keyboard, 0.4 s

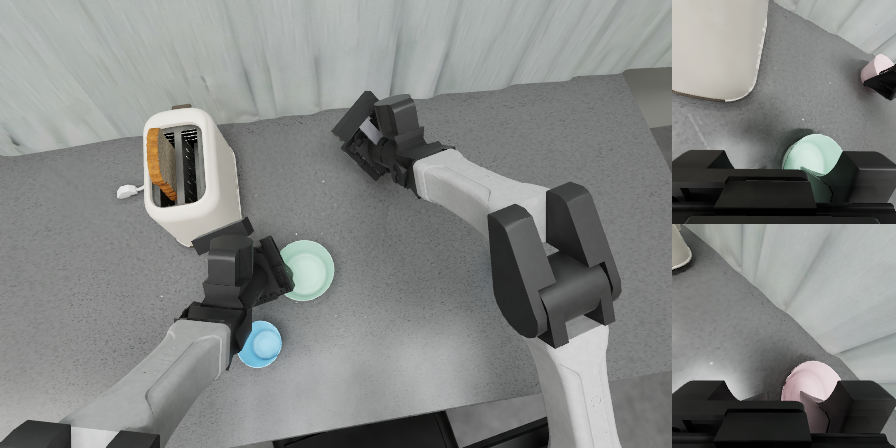R 86 695 393, -33 72 62, 65 -30 70, 50. L -110 699 129, 12 81 58, 91 -32 26, 51. Camera 732, 0 95 32, 100 0 0

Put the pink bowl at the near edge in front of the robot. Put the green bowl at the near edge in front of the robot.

R> a1 r1 w2 x50 L> d1 x51
